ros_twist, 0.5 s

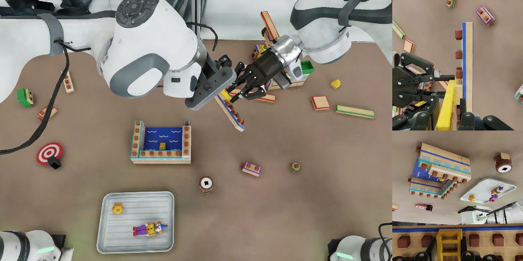R 454 -107 281, -43 75 -50, -87 -50 0, 31. L 424 -60 360, 24 -43 -87, -42 76 -50, 29. Camera 11 -1 904, 45 0 -89, 2 -100 1

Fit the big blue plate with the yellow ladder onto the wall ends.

right_twist: {linear: {x: 0.000, y: 0.000, z: 0.000}, angular: {x: 0.00, y: 0.00, z: 0.00}}
right_gripper: {position: 0.000}
left_twist: {linear: {x: 0.000, y: 0.001, z: 0.000}, angular: {x: -0.01, y: 0.01, z: 0.00}}
left_gripper: {position: 0.000}
